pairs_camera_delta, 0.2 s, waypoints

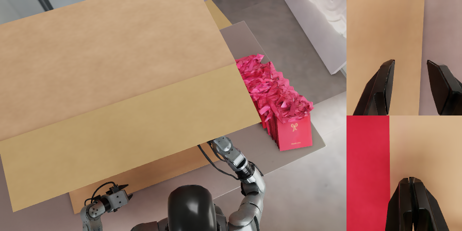R 56 -40 886, -61 -79 -2, 77 -60 22, 0. L -171 288 1038, 61 -20 77, 41 91 -9, 35. Camera 1117, -1 -35 -94

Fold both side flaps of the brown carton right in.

R: position x=-4 y=-1 z=+8 rotation rx=-1.4 ry=+1.0 rz=-0.3 | L: position x=+9 y=+8 z=+10 rotation rx=-1.0 ry=-0.2 rz=+2.1 grip=+2
